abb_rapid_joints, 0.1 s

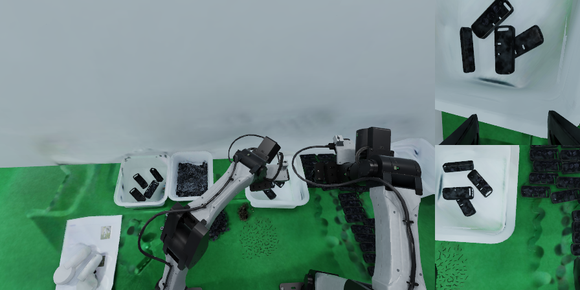R joints -13 76 99 -84 -6 -10, 274 -273 306, 49 1 -87, -1 -100 -1, 98. L joints -43 112 106 -59 0 46, 344 -92 177, 31 -30 -90, -95 -7 -31, 49. Camera -55 77 884, 62 -2 -78, -4 -100 -1
T_ROB_R: MoveAbsJ [-12.7,76.2,98.6,-83.6,-6.3,-10.4], vmax, fine, tool0;
T_ROB_R: g_MoveTo 97.9;
T_ROB_L: MoveAbsJ [-43.4,111.6,106.0,-58.8,0.1,45.8], vmax, fine, tool0;
T_ROB_L: g_MoveTo 49.1;

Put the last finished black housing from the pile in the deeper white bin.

T_ROB_R: g_MoveTo 98.2;
T_ROB_L: MoveAbsJ [-43.2,110.5,105.7,-59.2,0.5,45.9], vmax, fine, tool0;
T_ROB_L: g_MoveTo 50.1;
